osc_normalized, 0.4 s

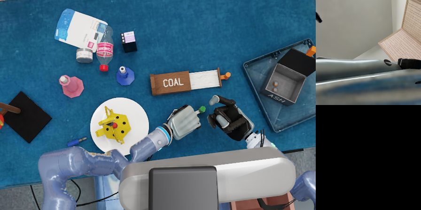R 351 -169 276, 24 59 77, 86 23 -45, 39, tips -34 80 132, -33 140 133, -28 83 92, -42 84 79, -72 97 92. L 342 -90 36, 0 -1 -100, 38 -92 1, 29, tips 17 81 124, 15 132 126, 15 85 84, 29 85 71, 58 99 87. Camera 239 3 1121, 16 -1 -99, -6 -100 0

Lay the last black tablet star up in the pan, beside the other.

[0.000, 0.000, 0.000, 0.000, 0.000, 0.000, 0.01, 0.000, 0.000, 0.000, 0.000, 0.000, 0.000, 0.000, 0.000, 0.000, 0.000, 0.000, 0.000, 0.000, 0.000, 0.000, 0.000, 0.000, -0.063, 0.000, 0.000, 0.000, 1.00, 0.000, 0.000, 0.000, 0.000, 0.000, 0.000, 0.000, 0.000, 0.000, 0.000, 0.000, 0.000, 0.000, 0.000, 0.000]
